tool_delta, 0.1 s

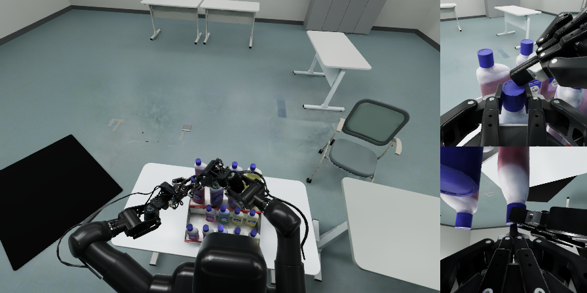R -101 860 534, -68 58 45, -55 1 -83, 0. L -113 885 534, 56 28 78, 81 0 -58, 30. Camera 1223, 2 76 65, 100 -3 0

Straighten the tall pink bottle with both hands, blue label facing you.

R499502499495500497500 L508506496515502496481
